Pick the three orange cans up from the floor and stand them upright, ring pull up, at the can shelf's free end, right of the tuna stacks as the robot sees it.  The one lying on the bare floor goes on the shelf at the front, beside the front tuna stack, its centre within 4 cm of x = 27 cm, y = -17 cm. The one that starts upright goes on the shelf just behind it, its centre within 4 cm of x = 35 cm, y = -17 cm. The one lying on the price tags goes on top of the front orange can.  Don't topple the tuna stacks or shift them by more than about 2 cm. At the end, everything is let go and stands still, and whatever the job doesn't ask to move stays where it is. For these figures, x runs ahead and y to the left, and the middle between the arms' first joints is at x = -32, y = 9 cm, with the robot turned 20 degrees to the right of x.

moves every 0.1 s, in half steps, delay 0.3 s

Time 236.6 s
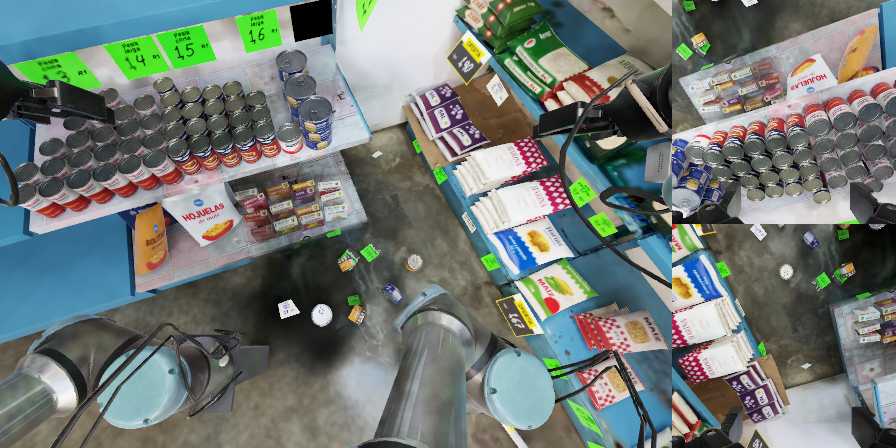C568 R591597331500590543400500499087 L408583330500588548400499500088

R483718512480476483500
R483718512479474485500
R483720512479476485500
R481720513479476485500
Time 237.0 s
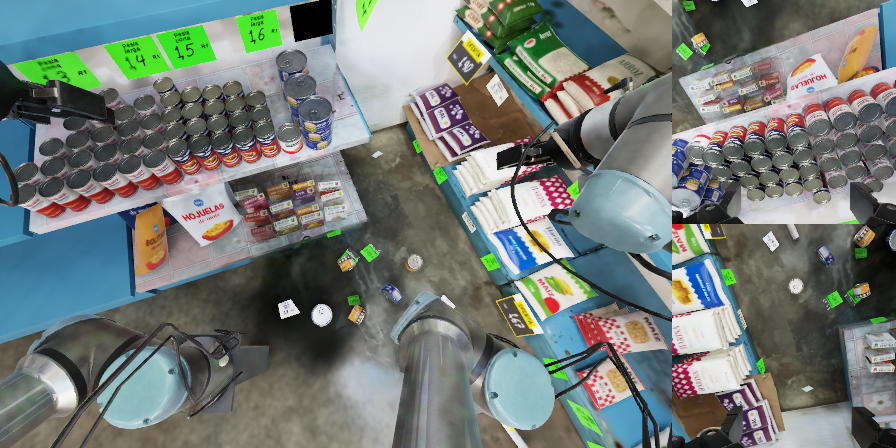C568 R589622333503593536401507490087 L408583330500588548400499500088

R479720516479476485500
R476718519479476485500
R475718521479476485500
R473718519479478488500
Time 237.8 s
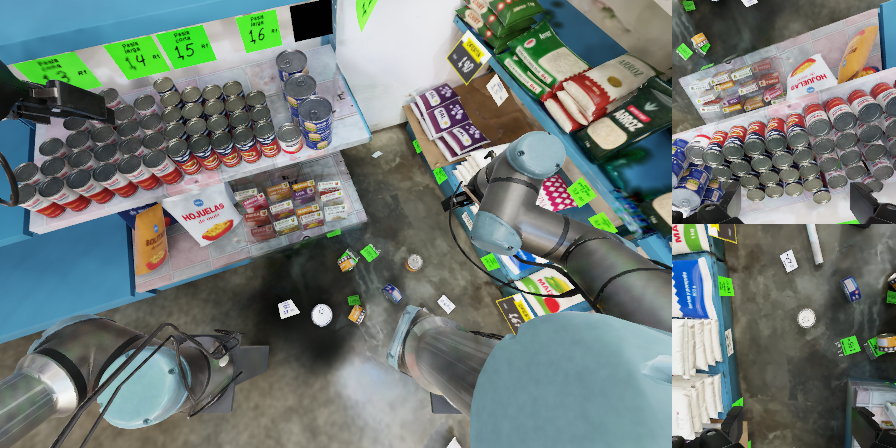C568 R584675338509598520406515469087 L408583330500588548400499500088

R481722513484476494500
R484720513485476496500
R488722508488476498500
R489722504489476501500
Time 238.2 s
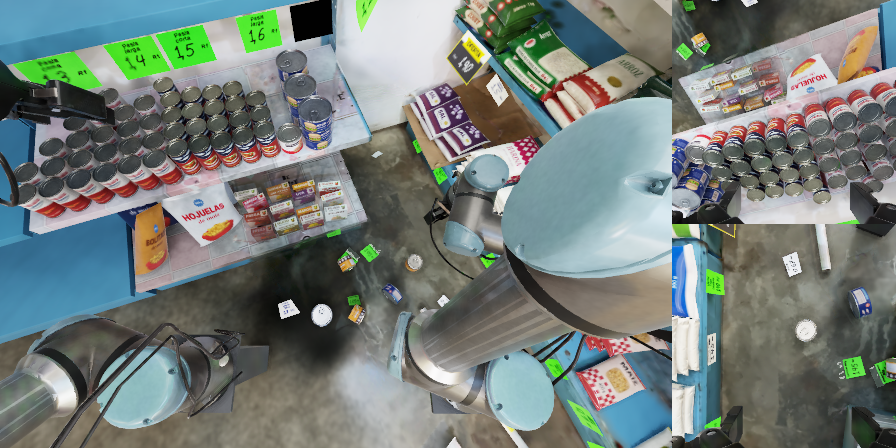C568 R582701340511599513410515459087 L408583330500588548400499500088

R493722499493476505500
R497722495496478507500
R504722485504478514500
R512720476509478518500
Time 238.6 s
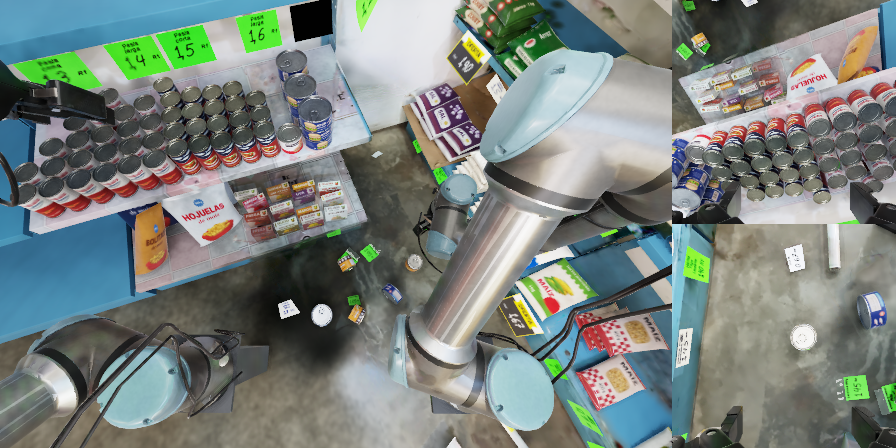C568 R581728341510599509415514449087 L408583330500588548400499500088

R526714459521478531500
R538706445530480538500
R549684432544482550500
R560664422555486556500
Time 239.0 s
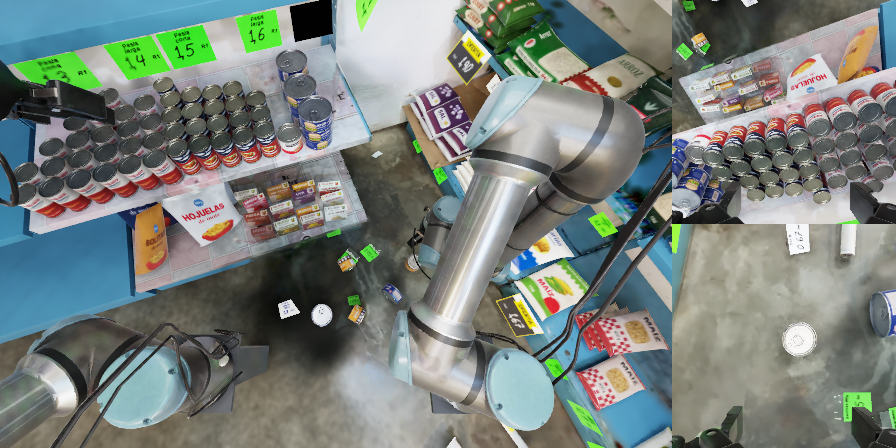C568 R582754340503599511419509442087 L408583330500588548400499500088

R560636422559490557500
R559612427561496558500
R543596445554498550500
R529588465546502541500
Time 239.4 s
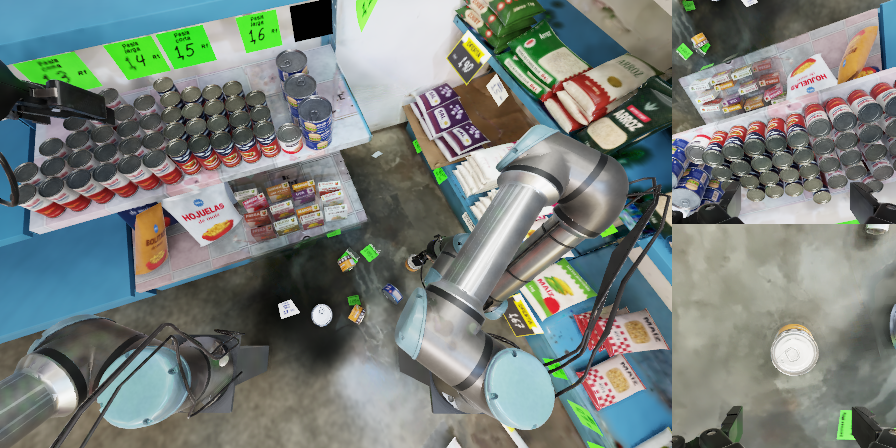C568 R588777331480594527423502437087 L408583330500588548400499500088

R517564483532502527500
R509542492520502517500
R504524495511502509500
R501512498506500505500
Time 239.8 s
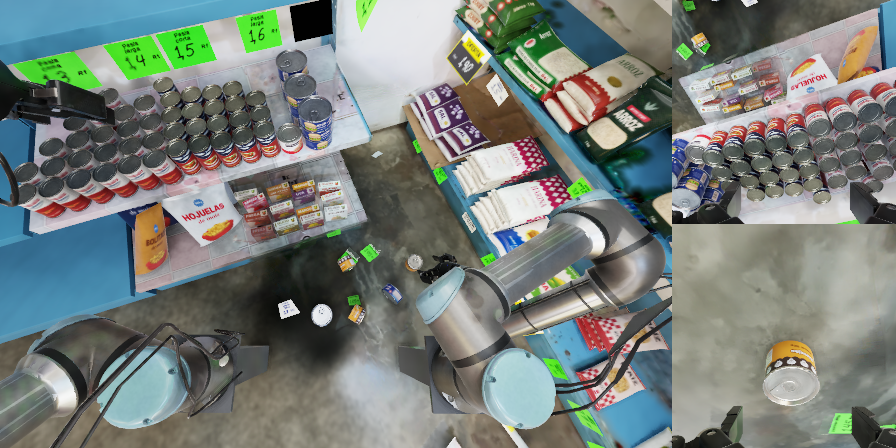C568 R593789325462580546423500436087 L408583330500588548400499500088

R500506500
hold
hold
hold
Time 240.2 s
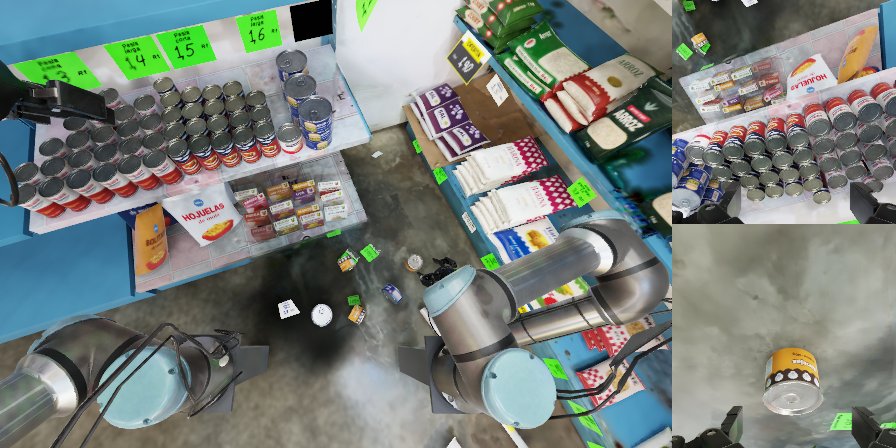C568 R594792324459577549423500436087 L408583330500588548400499500088

hold
hold
hold
R491522511
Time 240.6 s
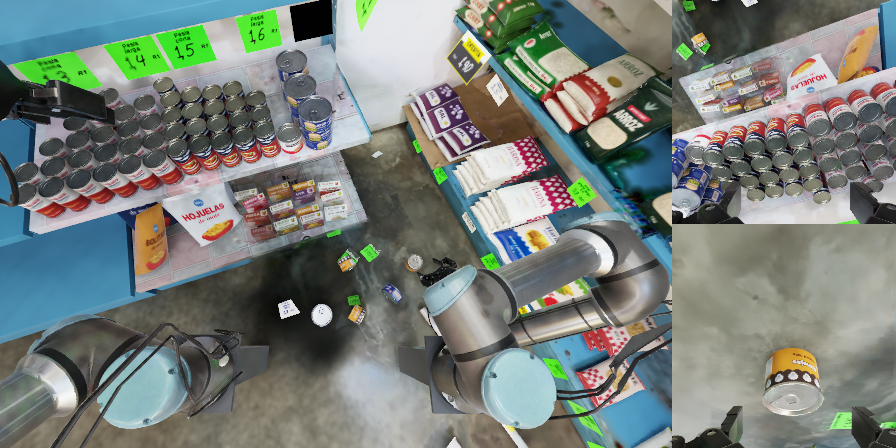C568 R594792325459576550423500436087 L408583330500588548400499500088

R482542522
R471566535
R462582546
R460582548
R460578545
R466562537
R473548529
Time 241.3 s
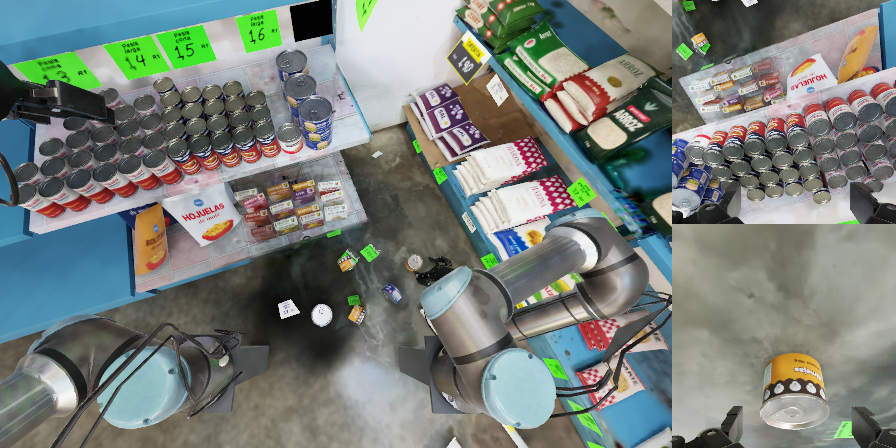C568 R590800329459576550423500436087 L408583330500588548400499500088

R483532520
R488520514
R494510508500500500460
R496504505500500500460
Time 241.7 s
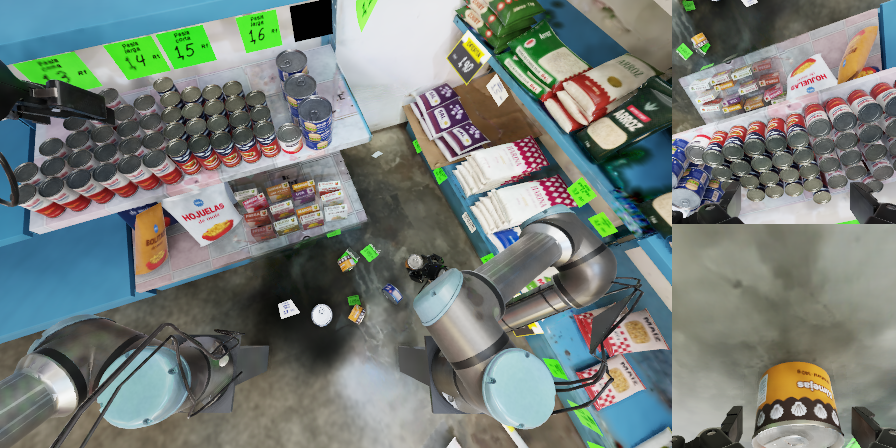C568 R587808333459576550423500436087 L408583330500588548400499500088

R497500503500500500460
hold
R499486502500500500460
R500474500500500500460
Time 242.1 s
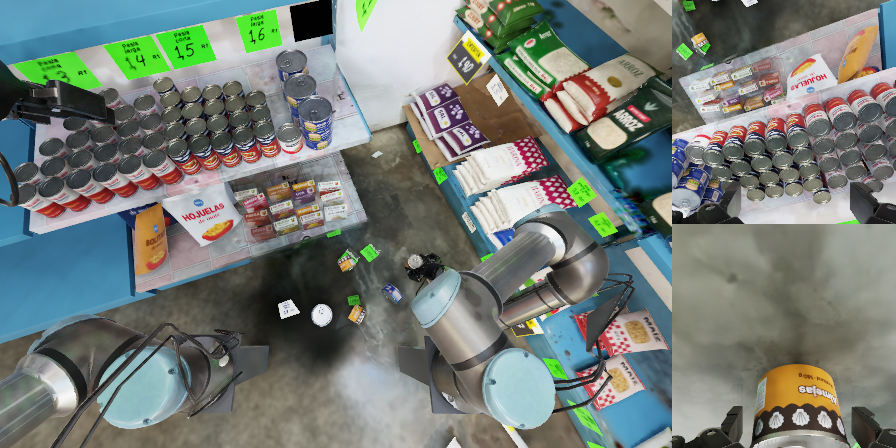C568 R586809334459576550423500436080 L408583330500588548400499500088

R500446500500500500460
R503422500500500497460
R503404500
R503392500
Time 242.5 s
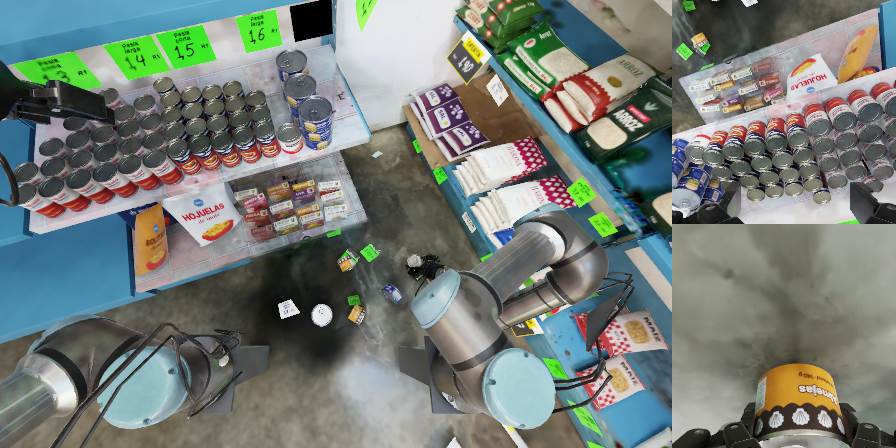C568 R585807334458576550423499436066 L408583330500588548400499500088

R503414500
R502440501
R502464501
R502482501
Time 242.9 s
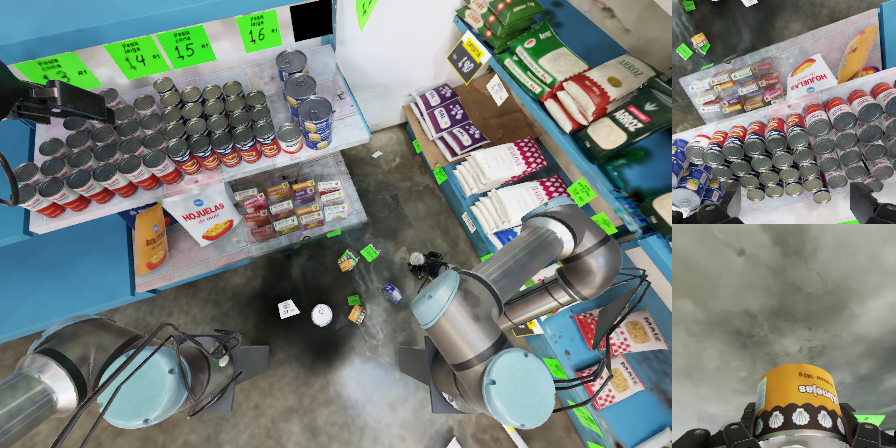C568 R585796334459577550423500436066 L408583330500588548400499500088

R503490500
R503494500
R503496500
hold
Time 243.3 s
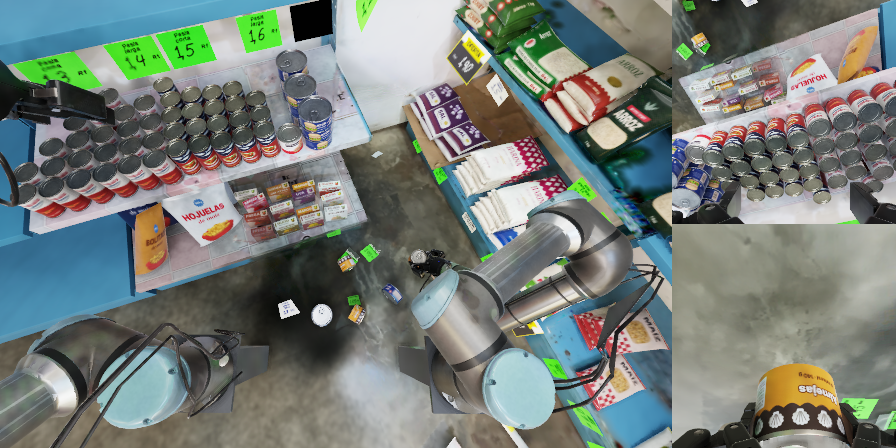C568 R585792334459577550423500436066 L408583330500588548400499500088

hold
hold
hold
hold
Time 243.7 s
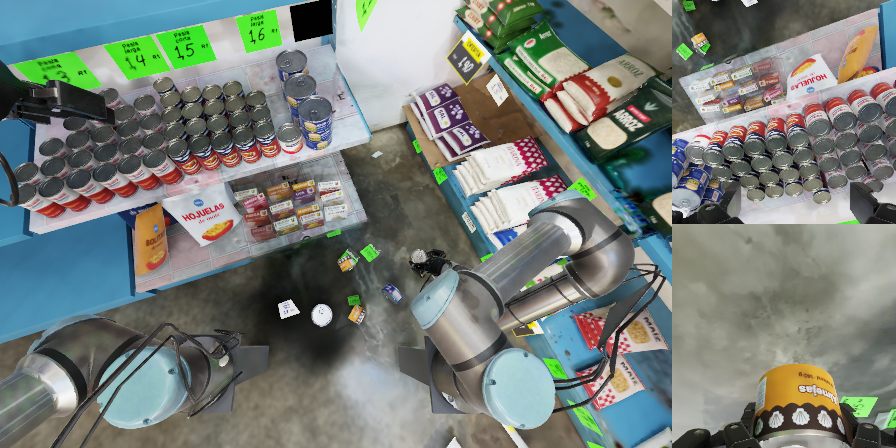C568 R586791334460577550423501436066 L408583330500588548400499500088

R494476513500498503490
R488450527499496507490
R477410549499492510490
R469376565498488514490
R461346582500486516490
R454326589500484518490
R449312596500484518490
R445304600500482518490
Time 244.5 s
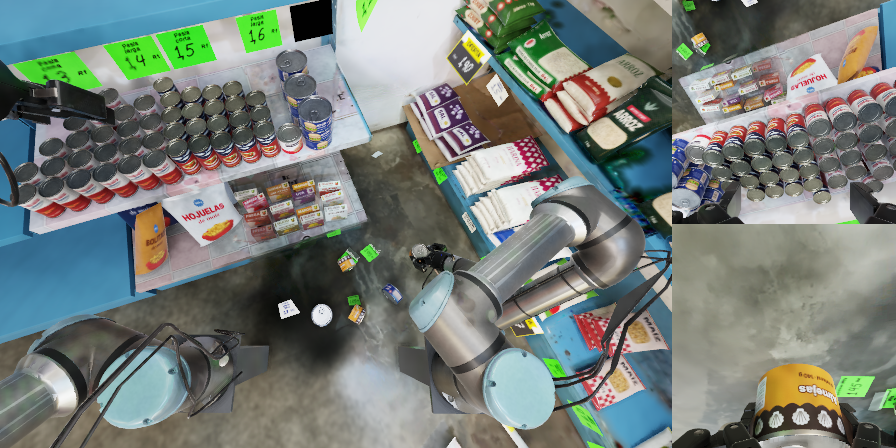C568 R584780340455575548425497434066 L408583330500588548400499500088

R442302600500482518490
R441300602500482518490
R440298601502482520490
R440298601501480521490
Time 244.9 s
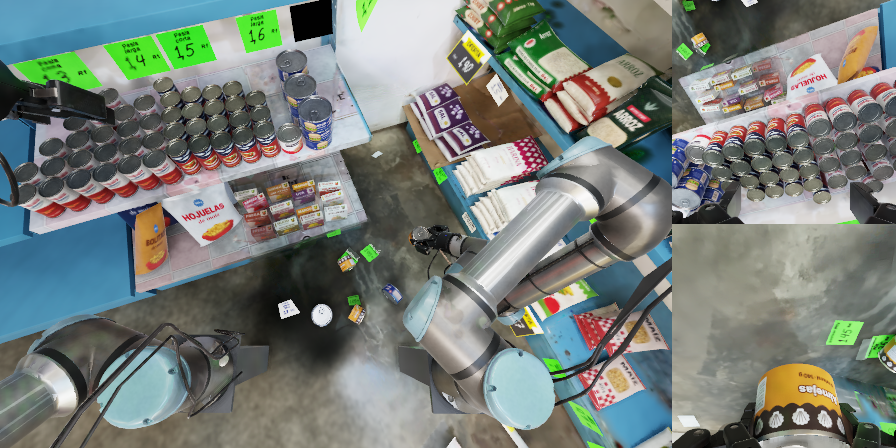C568 R579757352446571544431492428066 L408583330500588548400499500088

R442296600501480521490
R447296601502480523490
R450294601502480523490
R452294601504480524490
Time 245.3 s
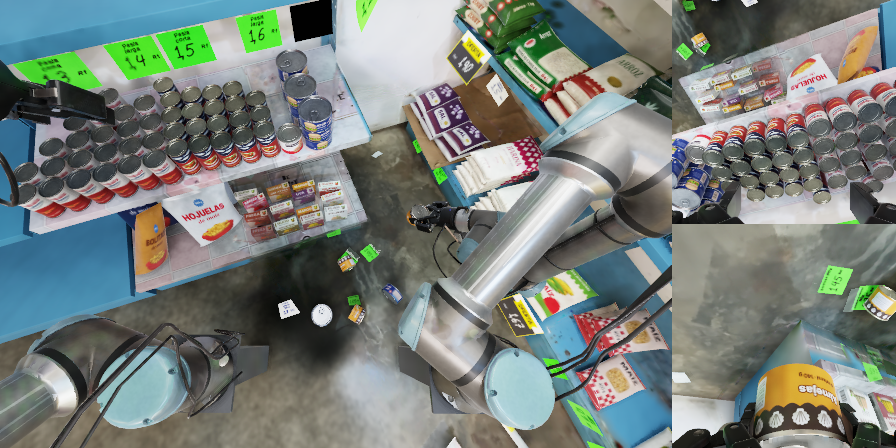C568 R572734365437566540437487423066 L408583330500588548400499500088

R452292601504480524490
R452292601504480524490
R447294601503482521490
R441296602506482518490
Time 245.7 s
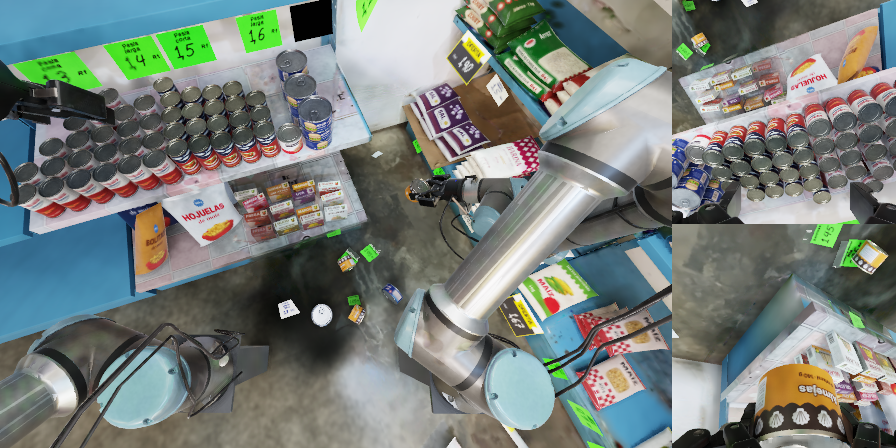C568 R567709377428560535445482418066 L408583330500588548400499500088

R425302602507482511490
R413308602506482505490
R387326598506482492490
R367340597506484484490
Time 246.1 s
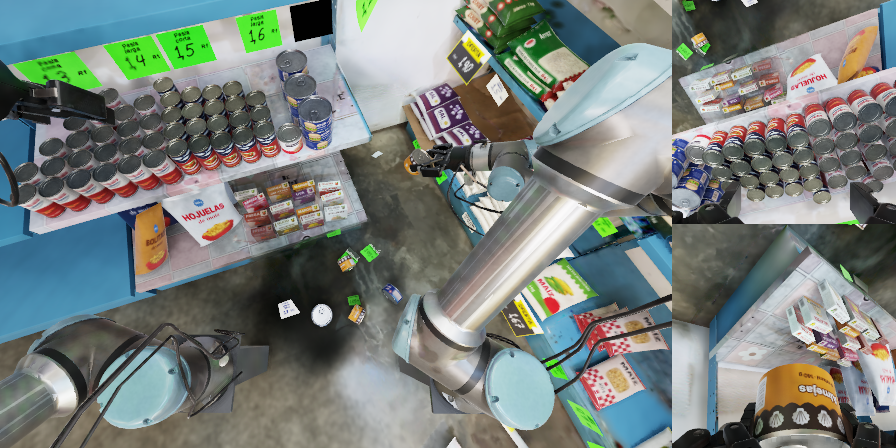C568 R561685389421553530453479414066 L408583330500588548400499500088

R342364590507484472490
R325384586508486462490
R310410578509486455490
R301430573507488451490
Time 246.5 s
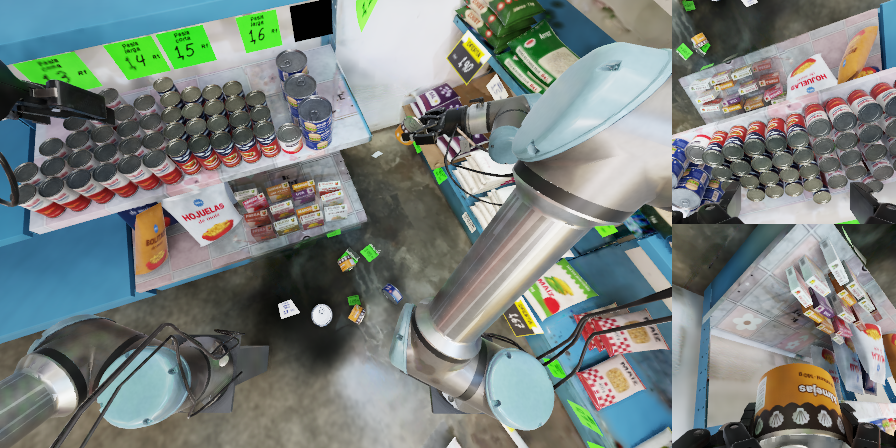C568 R547665401421555526459483410066 L408583330500588548400499500088

R306456567507490454490
R315474562506490458490
R340504551503494469490
R364524545501494477490
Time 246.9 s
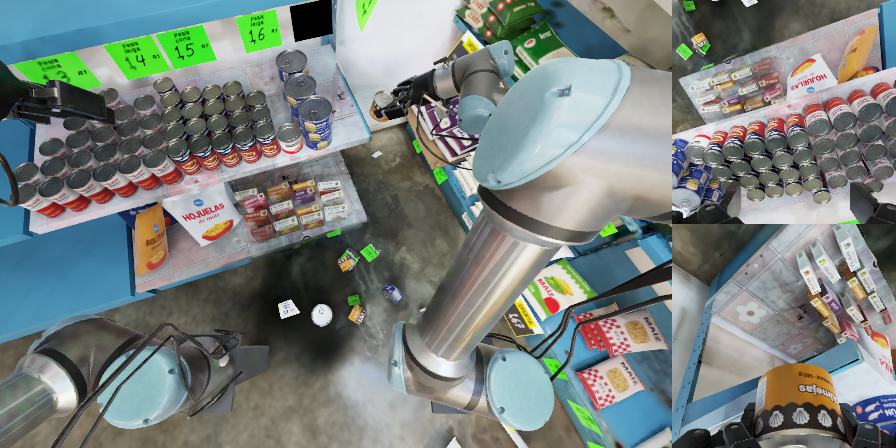C568 R525655411431569523462493408066 L408583330500588548400499500088

R398538532502498486490
R427546522501498493490
R453538513
R472528508
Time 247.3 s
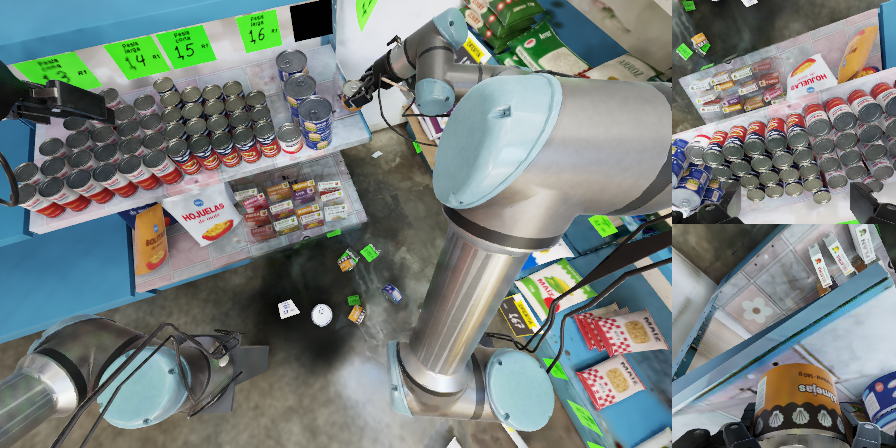C568 R507655417440577522465499406066 L408583330500588548400499500088

R483518504
R490510502
R494506501
R496504499
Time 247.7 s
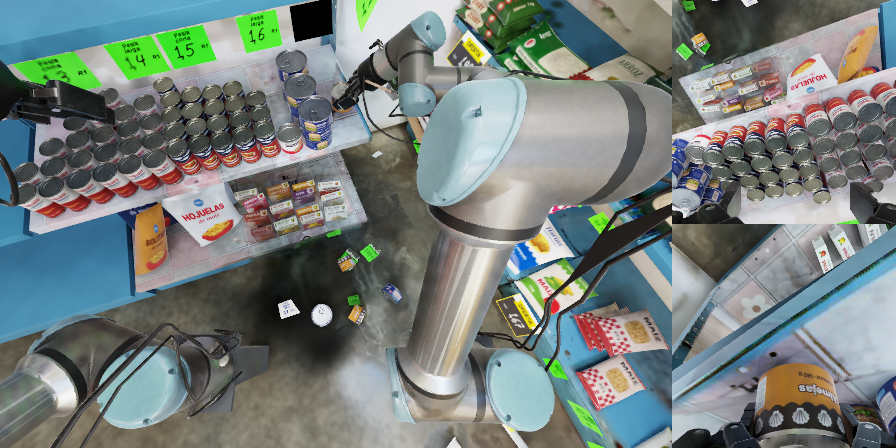C568 R502659419441577522465500406066 L408583330500588548400499500088

R496504499
R497502500
hold
hold
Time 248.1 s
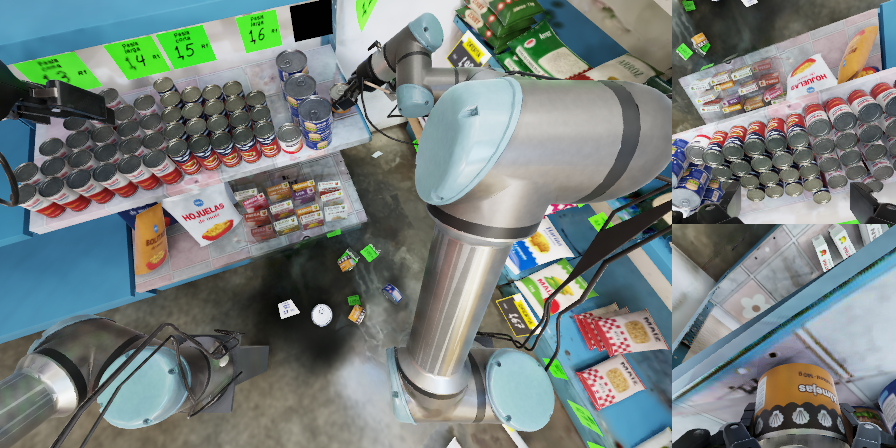C568 R501660419441577522465500406066 L408583330500588548400499500088

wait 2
R501504498
R500510497
R500512497
R501512498
R500510500498500499521
R500508500498500499521
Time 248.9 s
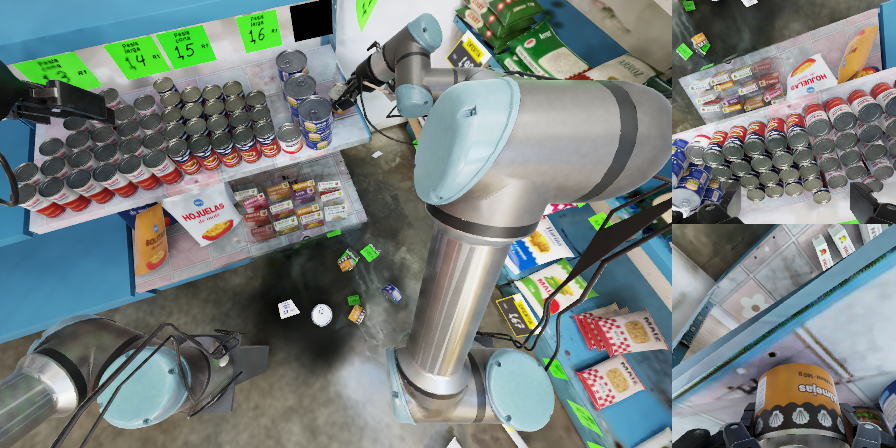C568 R501660419441577522465500406066 L408583330500588548400499500088

R501504498498500499521
R501500498500500500521
R514478493500500500521
R526458491500502500508
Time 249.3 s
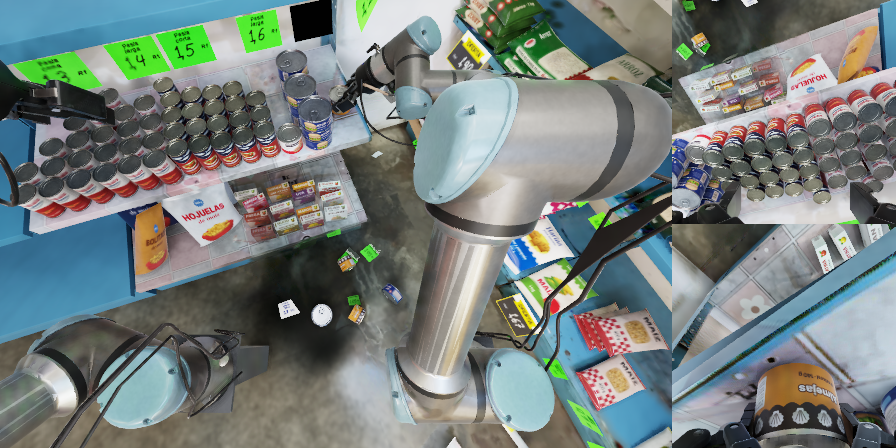C568 R501661419441578522465500406066 L408583330500588548400499500088

R560444475502514507500
R592434465504526514500
R622454451505544528500
R645474441509560539500
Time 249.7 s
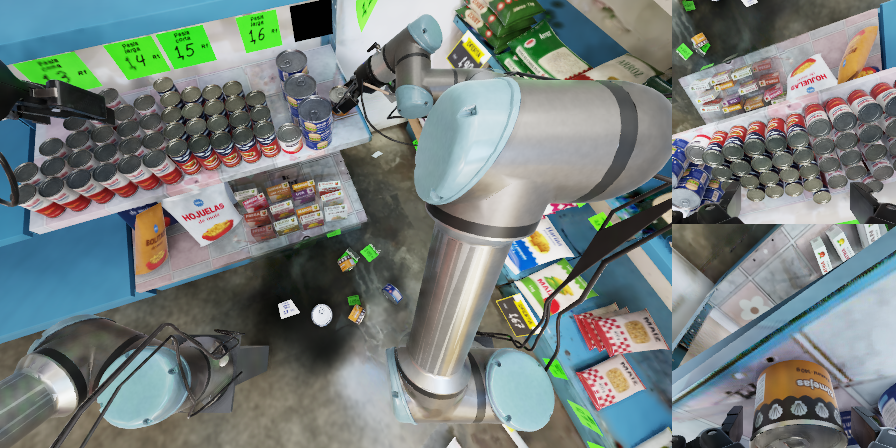C568 R503659418441578522464500407087 L408583330500588548400499500088

R656500432507570550500
R659518424505574556500
R653536414500576560500
R645546407496576561500
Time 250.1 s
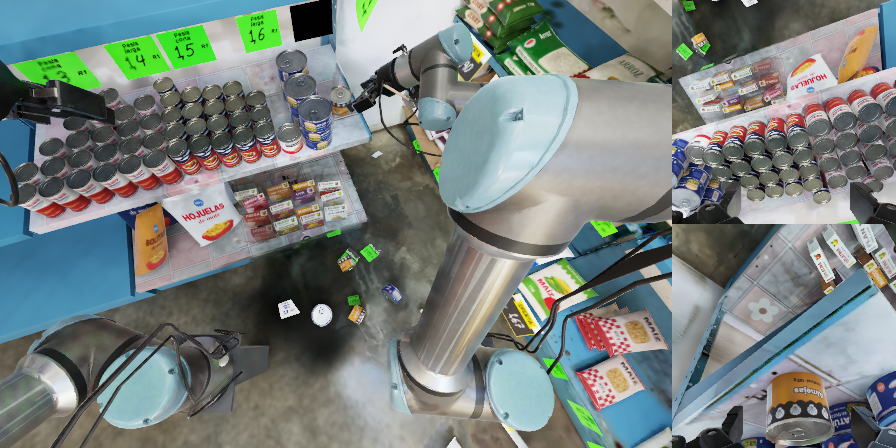C568 R518655413438570536447496415087 L408583330500588548400499500088

R631558396488578561500
R619570386481578557500
R594580375472580549500
R572586367464582543500
